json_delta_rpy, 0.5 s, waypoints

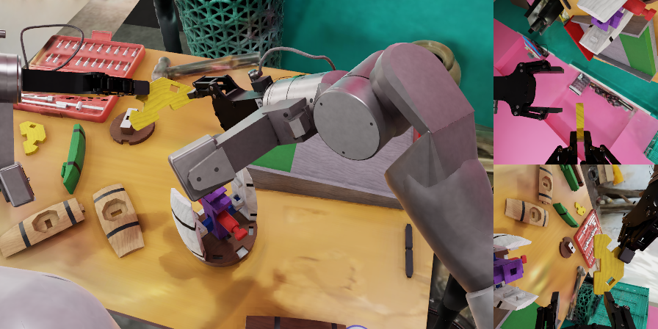R 429 -37 273, 38 73 -56, 41 41 81, 57. L 441 51 302, 42 -81 -40, 52 58 -63, 8. Camera 12 -202 725, 60 17 -78, 19 -98 -8

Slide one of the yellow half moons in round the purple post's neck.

{"right": {"position": {"x": -0.1, "y": 0.0, "z": 0.0}, "rotation": {"roll": 0.0, "pitch": -0.1, "yaw": 0.0}, "grip": 0.84}, "left": {"position": {"x": 17.8, "y": 10.2, "z": -133.6}, "rotation": {"roll": -34.4, "pitch": 26.5, "yaw": -5.2}, "grip": 0.00}}
